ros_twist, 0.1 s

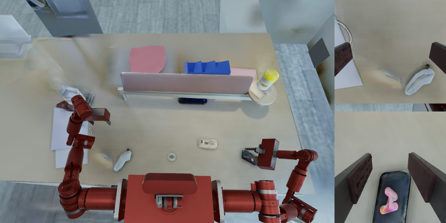R 258 -467 82, 21 54 -82, 93 -37 -1, 42. L 399 407 184, 2 -1 -100, 0 -100 1, 94. Camera 16 3 1213, 41 1 -91, 2 -100 -1

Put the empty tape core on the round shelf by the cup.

right_twist: {linear: {x: 0.104, y: 0.272, z: 0.038}, angular: {x: -0.53, y: 0.19, z: 0.42}}
right_gripper: {position: 0.041}
left_twist: {linear: {x: 0.000, y: 0.000, z: 0.000}, angular: {x: 0.00, y: 0.00, z: 0.00}}
left_gripper: {position: 0.094}
